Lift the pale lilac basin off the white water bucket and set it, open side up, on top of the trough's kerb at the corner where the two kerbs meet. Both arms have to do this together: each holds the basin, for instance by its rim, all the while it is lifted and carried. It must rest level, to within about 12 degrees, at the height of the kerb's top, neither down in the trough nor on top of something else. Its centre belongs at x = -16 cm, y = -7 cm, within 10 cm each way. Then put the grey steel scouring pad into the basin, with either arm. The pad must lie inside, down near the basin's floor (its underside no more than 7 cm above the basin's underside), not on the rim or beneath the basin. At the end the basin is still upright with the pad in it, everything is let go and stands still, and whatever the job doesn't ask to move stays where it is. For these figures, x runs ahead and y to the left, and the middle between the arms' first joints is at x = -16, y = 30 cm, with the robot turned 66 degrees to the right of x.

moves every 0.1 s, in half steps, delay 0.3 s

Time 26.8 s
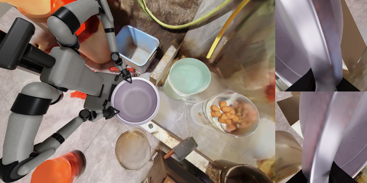C575 R437690252559580507570444544016e379585205 L461694316534576445479563575014e434591397

R497514497e495514496 L503510499
R493512497 L499512497
R492512494 L497512497
R495512496 L501512498
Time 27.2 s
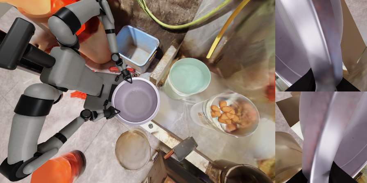C575 R437692252560580508569443544016e380587205 L462695316535576446479563575014e435592396

R497514497 L503512499
R499514497 L504512500
R499510497 L503508497
R497506497 L503504497
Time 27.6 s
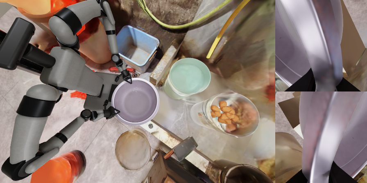C575 R436693252559580507570444544016e380589205 L461697316534576445479563575014e436594396

R499504497 L503502497
R500504496 L505502498
R500504496 L504502500
R499504497 L504500502
